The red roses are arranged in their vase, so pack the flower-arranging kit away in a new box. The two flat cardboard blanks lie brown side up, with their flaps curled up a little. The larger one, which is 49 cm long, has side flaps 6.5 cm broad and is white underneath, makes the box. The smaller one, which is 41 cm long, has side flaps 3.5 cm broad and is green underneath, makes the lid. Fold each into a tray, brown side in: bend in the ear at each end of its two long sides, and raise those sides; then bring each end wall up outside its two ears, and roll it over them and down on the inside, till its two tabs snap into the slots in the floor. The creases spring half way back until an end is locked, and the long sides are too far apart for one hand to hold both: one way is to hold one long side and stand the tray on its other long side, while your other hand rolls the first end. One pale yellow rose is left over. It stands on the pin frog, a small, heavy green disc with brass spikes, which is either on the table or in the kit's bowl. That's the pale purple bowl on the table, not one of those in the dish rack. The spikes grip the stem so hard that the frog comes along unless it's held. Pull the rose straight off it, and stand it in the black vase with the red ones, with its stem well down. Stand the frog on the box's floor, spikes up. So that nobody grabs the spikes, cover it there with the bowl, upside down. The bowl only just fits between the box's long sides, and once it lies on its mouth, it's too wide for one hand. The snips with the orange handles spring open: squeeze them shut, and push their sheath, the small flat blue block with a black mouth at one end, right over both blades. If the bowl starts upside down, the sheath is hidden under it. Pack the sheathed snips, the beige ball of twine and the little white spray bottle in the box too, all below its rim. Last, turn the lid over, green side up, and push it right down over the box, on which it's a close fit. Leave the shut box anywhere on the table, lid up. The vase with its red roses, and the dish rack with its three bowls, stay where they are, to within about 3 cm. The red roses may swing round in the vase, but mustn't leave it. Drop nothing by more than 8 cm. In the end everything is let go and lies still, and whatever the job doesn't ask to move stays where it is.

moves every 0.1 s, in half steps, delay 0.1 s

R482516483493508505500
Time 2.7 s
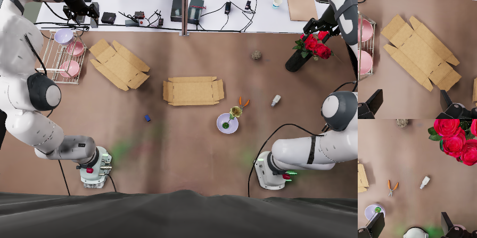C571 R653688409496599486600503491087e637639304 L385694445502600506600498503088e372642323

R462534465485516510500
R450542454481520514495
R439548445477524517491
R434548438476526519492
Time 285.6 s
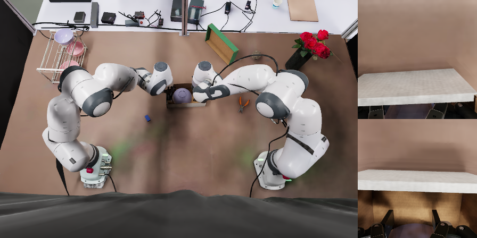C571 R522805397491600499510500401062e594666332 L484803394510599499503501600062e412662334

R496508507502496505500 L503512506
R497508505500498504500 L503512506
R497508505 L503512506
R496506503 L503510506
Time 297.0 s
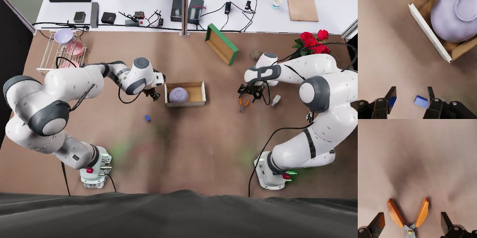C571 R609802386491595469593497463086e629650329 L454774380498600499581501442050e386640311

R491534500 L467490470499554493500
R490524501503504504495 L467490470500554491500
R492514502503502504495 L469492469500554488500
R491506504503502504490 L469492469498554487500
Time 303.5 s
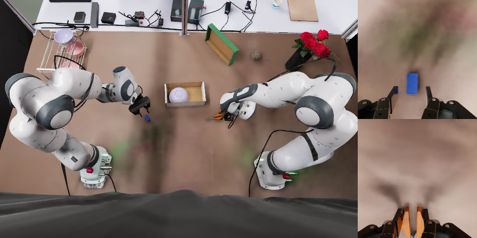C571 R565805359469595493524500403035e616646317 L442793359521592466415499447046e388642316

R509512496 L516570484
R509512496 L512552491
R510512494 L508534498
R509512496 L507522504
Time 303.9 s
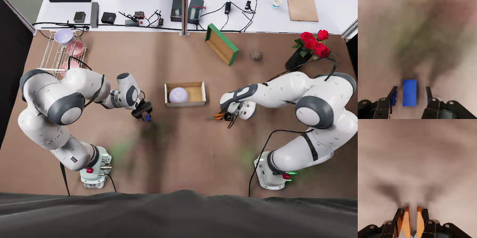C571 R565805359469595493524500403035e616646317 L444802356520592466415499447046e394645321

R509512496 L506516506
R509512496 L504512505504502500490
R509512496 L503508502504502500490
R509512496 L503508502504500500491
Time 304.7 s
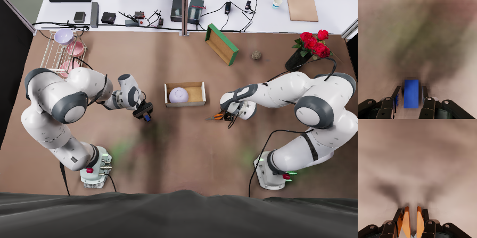C571 R565805359469595493524500403035e616646317 L445804357520592467415500447036e396646323

R510512494
R510512494
R510512494
R510512494
R510512494
R510512494 L497502498502502501464
R509512496 L497502498502502501464
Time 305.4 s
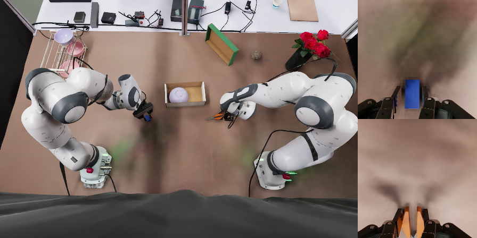C571 R565805359469595493524500403035e616646317 L445805357520592467415500447036e396646323

R509512496 L497500498502502501465
R510512494 L500500500500500500479
R510512494 L500500500500500500479
R510512494 L500500500500500500479
R510512494
R510512494 L498502499
R510512494 L497504498501500503490
R510512494 L495492497
R510512494 L495480497
R510512494 L517460494501488503490
R510512494 L539440488501474503490
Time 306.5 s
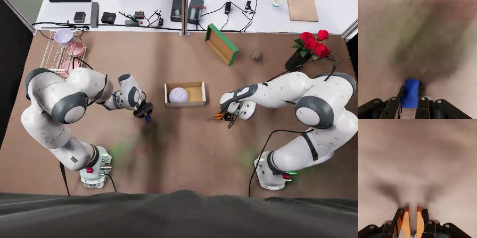C571 R565805359469595493524500403035e616646317 L445804357520592468415500447022e396646322

R510512494 L546432487502470501490
R510512494 L568436485500466500490
R510512494 L579448487501462498490
R510512494 L579462487500462500490
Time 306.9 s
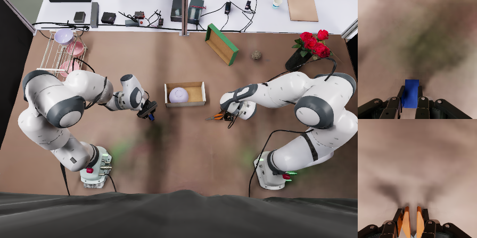C571 R565805359469595493524500403035e616646317 L453799356524593471423500437022e395644319

R509512496 L585472488500462500490
R510512494 L592478492498460499490
R510512494 L590482495498462499490
R510512494 L595488498497462501490
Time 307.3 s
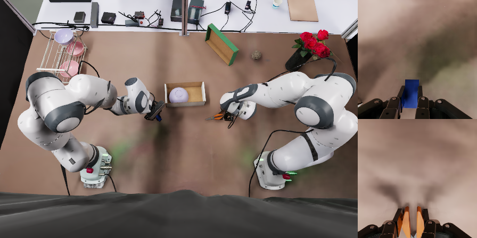C571 R565805359469595493524500403035e616646317 L465796354529593477436501424022e397644316

R510512494 L599494498497460501490
R510512494 L598498500496462500490
R510512494 L601500499496460500490
R510512494 L603500500496460500490
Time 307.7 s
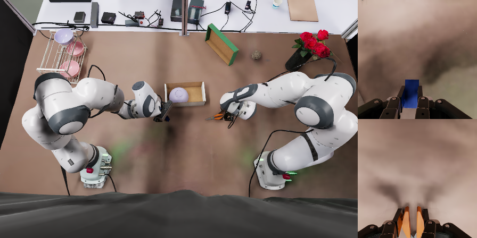C571 R565805359469595493524500403035e616646317 L478795353532593483450502413022e402646315

R510512494 L600498501496460500490
R510512494 L605496501497460498490
R510512494 L606496502498460499490
R510512494 L602496502498462499490
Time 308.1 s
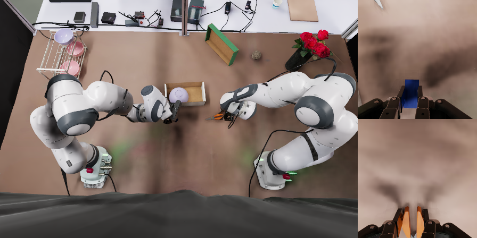C571 R565805359469595493524500403035e616646317 L492796352535593489468501405022e408650316

R510512494 L604496503498462499490
R510512494 L604496508497462501490
R510512494 L597496511499464502490
R510512494 L601496513499464502490
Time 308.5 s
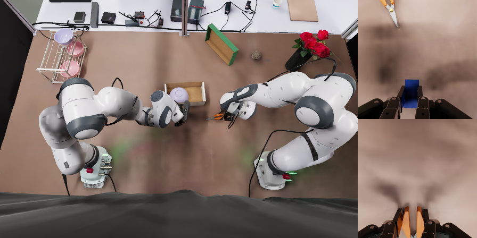C571 R565805359469595493524500403035e616646317 L506796349537593495487500401022e416654313

R510512494 L602498514502462501490
R510512494 L598498514502464501490
R510512494 L587512517502468501490
R510512494 L572520519502472501490
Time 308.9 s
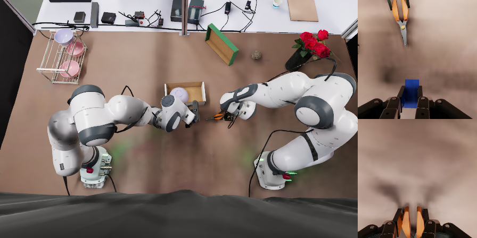C571 R565805359469595493524500403035e616646317 L519796348537593501505499400022e423659309

R510512494 L557524525502476501490
R510512494 L547522526502478501490
R510512494 L541516525502482501490
R510512494 L537510523502484501490
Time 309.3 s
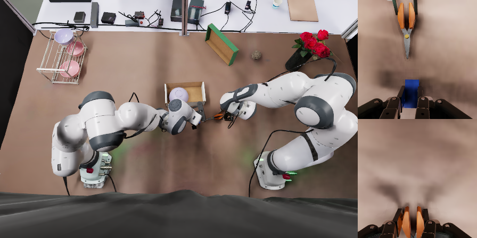C571 R565805359469595493524500403035e616646317 L526801349537593506517499401022e430664306

R510512494 L529500521502490501490
R510512494 L523500520502494501490
R510512494 L520500518
R510512494 L517502519
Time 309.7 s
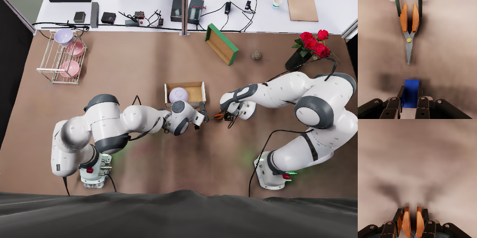C571 R565805359469595493524500403035e616646317 L529804350537593507521499402022e433668305

R510512494 L515504518
R510512494 L514504517
R509512496 L510502515
R510512494 L508502514
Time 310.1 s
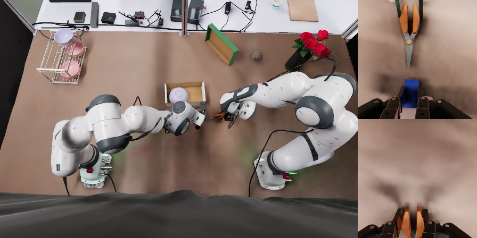C571 R565805359469595493524500403035e616646317 L530804350537593508522500402022e434669305

R510512494 L508502514
R510512494 L507502513
R510512494 L507502513
R510512494 L506502515
R510512494 L502502513
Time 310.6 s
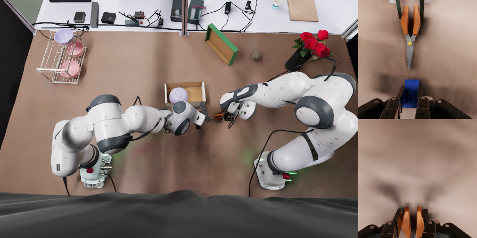C571 R565805359469595493524500403035e616646317 L531804351537593508522500403022e434669305

R510512494 L500502509
R510512494 L498502503
R510512494 L496502500
R510512494 L495502497
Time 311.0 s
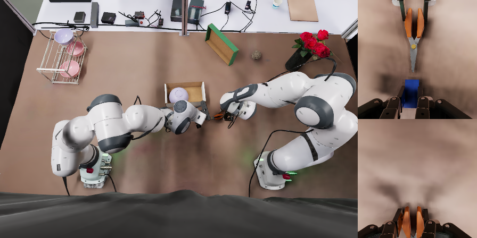C571 R565805359469595493524500403035e616646317 L532804352537593509523500403022e435670306

R510512494 L495502497
R510512494 L495502497
R510512494 L495502497
R510512494 L495502497
R510512494 L495502497
R510512494 L495502497
R510512494 L495502497
R507514495 L501504498
R503516495 L507506499
R500516496 L512508502
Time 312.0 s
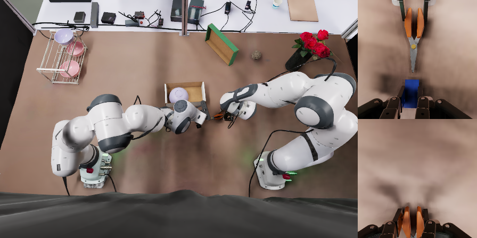C571 R565805360469595493524500403035e616646317 L532804352536593508523500403022e435670306

R496518495500500500490 L519510504
R496518495 L528510504
R498518495 L534510505
R500500500500500500490 L500500500
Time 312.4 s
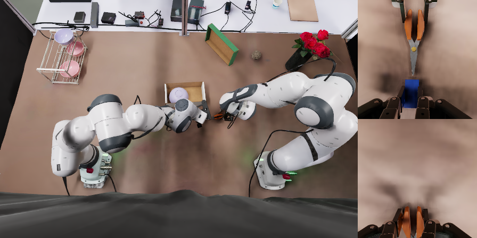C571 R565805360469595494524502403035e615646317 L533804353536593508523499403022e435670306

L500500500
L497500498
L497500498
R498504499 L505504496
R498508499496500500490 L515510494
R498508499 L523510497
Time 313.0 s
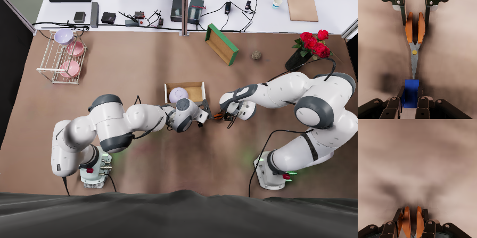C571 R565805360469595494524502403035e615646317 L534804353536593508523499403022e435671306

R498508499 L532510500
R497508498 L541510500
R495508497 L545510502
R495508497 L541510500
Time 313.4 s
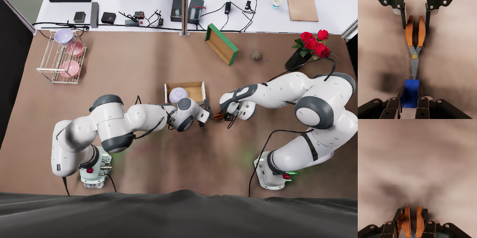C571 R565805360469595494524502403035e615646317 L536804354536593508523499403022e436672306

R495508497 L539510499
R493508496 L535510499
R493508496 L533510498
R491508495 L531510499
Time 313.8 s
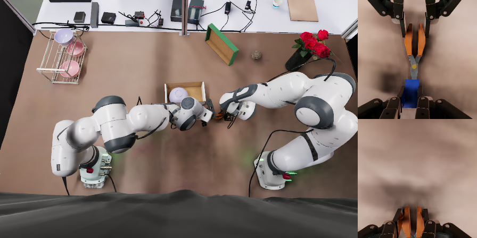C571 R565805360469595494524502403035e615646317 L540804355536593507523499403022e438675306

R491508495 L531510499
R491508495 L530510500
R491508495 L530510500
R491508495 L525510500
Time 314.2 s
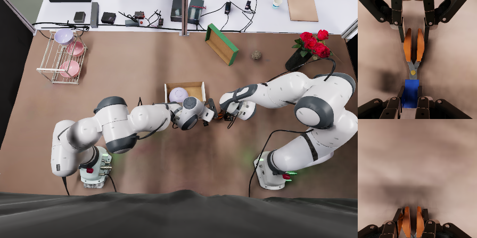C571 R565805360469595494524502403035e615646317 L543804355536593507522499403022e439676306

R491508495 L521510500
R491508495 L519510499
R491508495 L521510500
R491508495 L521510500
R491508495 L521510500
R491508495 L521510500
R491508495 L521510500
R491508495 L521510500
R491508495 L521510500
R491508495 L521510500
R491508495 L521510500
R491508495 L521510500
R491508495 L521510500
R491508495 L521510500
R493508496 L507504499
R495506497 L495498497500500500490
R497504498497500501490 L495498497500500500521
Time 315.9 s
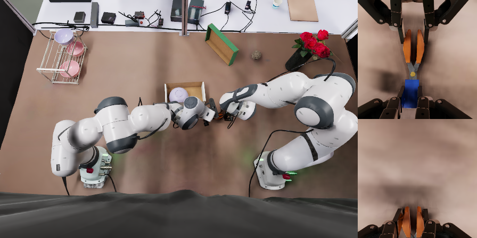C571 R565805360469595494524502403035e615646317 L543804355535593507522499403022e439677306

R497504498 L495498497500500500520
R498502499 L484470496500500500520
R498502499500500500490 L475440495500500500512
R500500500 L467412493
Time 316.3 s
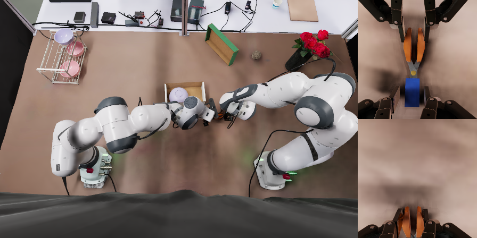C571 R565805360469595494524502403035e616646317 L542805355534594507522499403042e438676306

R501460503498492499490 L441384490500502496500
R502418505499484497490 L416364487498504495500
R501388510498470495490 L385364488499506493493
R502392508499476497490 L403392485499508493493
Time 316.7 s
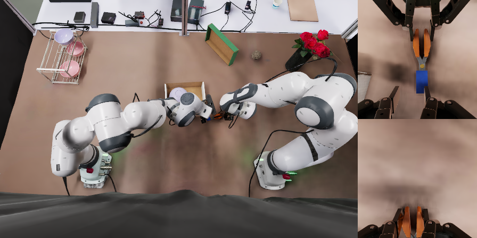C571 R565803360471595491530501405035e616645316 L536795358534594508523500403042e433668306

R505380507500470496490 L393400490500510491493
R504394505499468493490 L400416494501510489495
R502406508499466490490 L402424500502510488500
R501414514499468490490 L405426502502510488500
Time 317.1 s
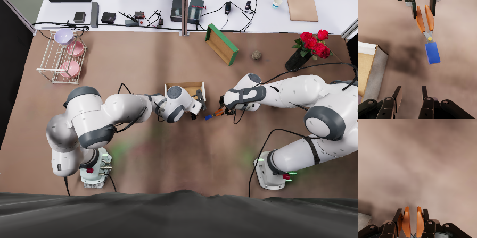C571 R564791363474596487546500411035e620640306 L521785359535593506521499402032e421656307

R494430522497468489490 L407432507503508486495
R491442529497468489490 L408436513503508486500
R485450535497468489490 L409442515504508484500
R478462543497468489490 L409450523503508486500
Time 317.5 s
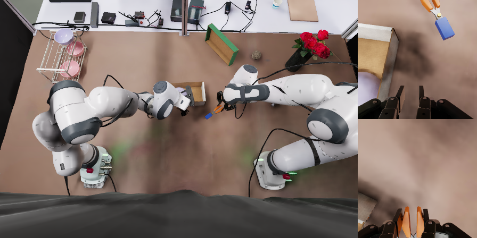C571 R561783366479596482561499421035e621640305 L508780363537593505518498402025e410649309

R473474549495468488490 L411456528505506487500
R469482551495466488490 L414460530505506487500
R467486555495464488490 L416464531505506487492
R466486557495464488490 L417464529505508487492
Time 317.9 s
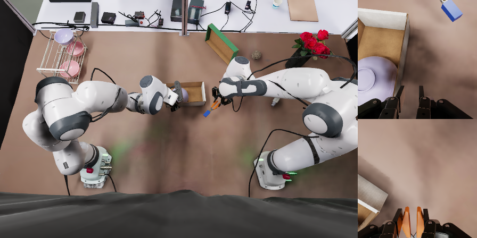C571 R555780372485597479573496432035e619642310 L494779370540592504516498401025e403645311

R468484558496464486490 L417466529505508487492
R469482559498464487490 L418464527505508487495
R471480560499464486490 L418464527505508487500
R473480561499464486490 L420464528505508487500
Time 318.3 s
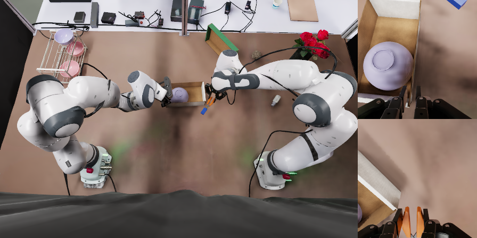C571 R548780379491596475584494446035e615647320 L481779377543590504513498401015e397643312

R475480561499462486490 L419464530505508487500
R475482564500462484490 L418464532505506487500
R476484567500464484490 L420464533503506486500
R477484570500464484490 L421464531503506486492
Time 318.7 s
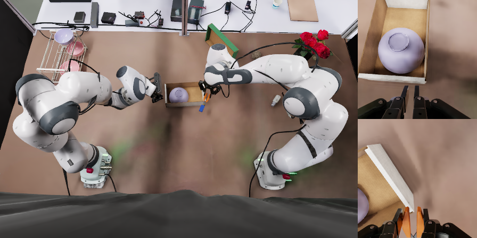C571 R541780386498596473592491463035e611653328 L468779384545589503510498401013e392642313

R479484571503464483490 L422464532506506485492
R478484572503464483490 L424464533506506485492
R478484572503464483490 L424466533508506486495
R481482570503466483490 L431466530508506486500
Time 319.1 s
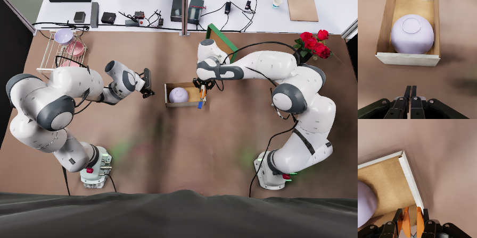C571 R535782394506596473597489480035e606661335 L454779391547588501508497400005e388641315

R485480567504470484490 L440466526508506486500
R491478561504474484490 L452466521507506488500
R501474547506484485490 L475466511507504488500
R504472546506484485490 L493466501508504491500
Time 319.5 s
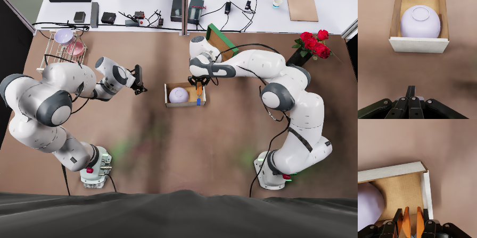C571 R529784400511596473599487495035e600670341 L443779396549587501507497400000e385641316

R505470544506484485490 L506466497508504491500
R507468545506484485490 L510466494507504492500
R506468542506486485490 L512466495507504492500
R507468541508486486490 L510466494508504493500
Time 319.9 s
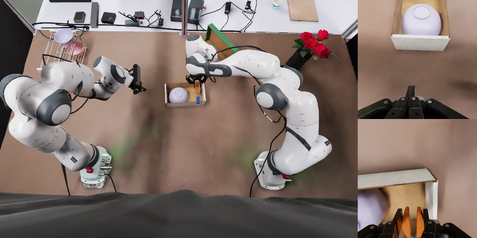C571 R527784404514595473599486503035e597675343 L442779397550587500506497400000e384641316

R508468539508488486490 L509468496507502492500
R509468537508488486490 L507478492506502494500
R510466535509488484490 L504488493
R514464533509492484490 L501498494
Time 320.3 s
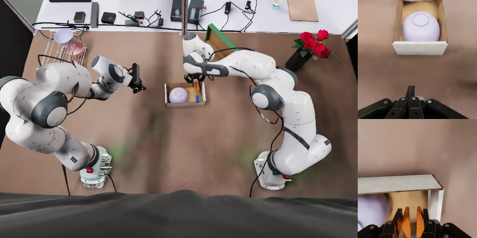C571 R525785406516595474599485509035e595680344 L443775396552585502504500400000e382640314

R517464528508494486490 L501504498
R519462524508496486490 L501506503
R522462522508498486490 L502506505
R524460523508498486490 L501506507
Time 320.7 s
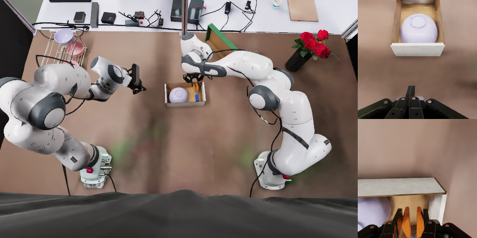C571 R524785408518595474598485511035e593683345 L443774395553585502504500400000e381639313

R525460521510498487490 L499506506
R519464515508500491490 L498506508
R512474507504500493490 L498506508
R509484500503502495490 L499506506
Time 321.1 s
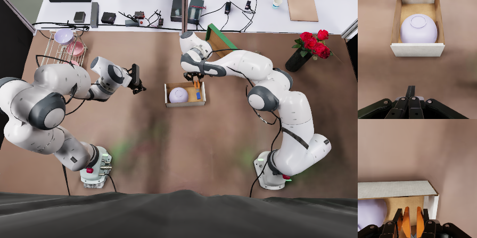C571 R526782410522595477597481512035e592683345 L444774395553585502504500400000e381639313

R506492497 L499506506
R505498496 L501506507
R505500496 L502506505
R505500496 L502504505
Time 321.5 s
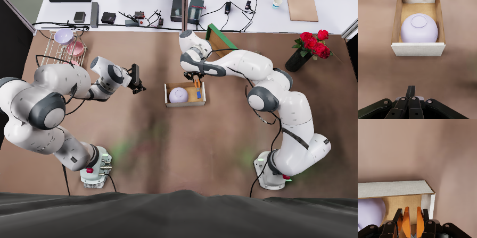C571 R526780411523595478597479511035e592682344 L443775395553585503504500400000e381639313

R505500496 L502504505
R503500495 L502502505
R503500495
R502500497
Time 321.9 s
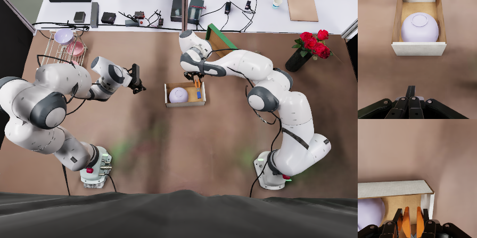C571 R527780411523595478597478511035e592682344 L443775396553585503504500400000e382639313

hold
hold
hold
hold
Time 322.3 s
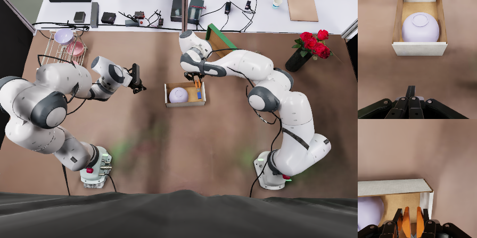C571 R527780410524595478597478511035e592681344 L443775396553585503504500400000e382640314

R498502503
R498502503
R498502503
hold
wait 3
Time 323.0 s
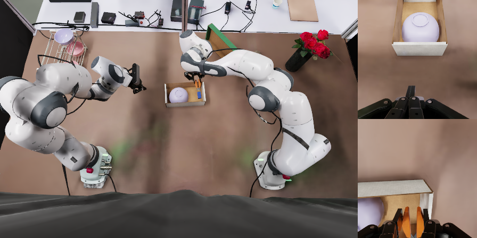C571 R527780410524595478597478511035e592681344 L443775396553585503504500400000e382640314

hold
R497512496502500501490
R497522494504498500490
R498534492506498501490
R500538491507498499490
R505538491508498498490
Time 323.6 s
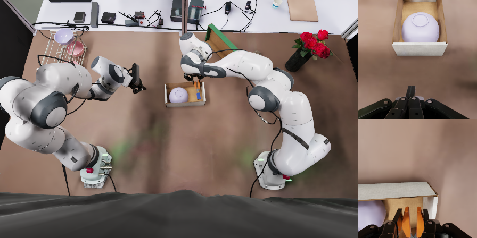C571 R526784410522595480597480511035e592681344 L443775396553585503504500400000e382640314

R507538492508498498490
R508536493508498498490
R509534496508498498490
R513534498508500498490
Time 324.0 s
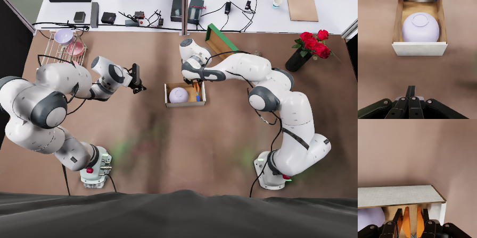C571 R526791409522596483597480512035e592681344 L443775396553585503504500400000e382640314

R514532499506500497490
R514528499506500497490
R512524500505500496490
R510520499
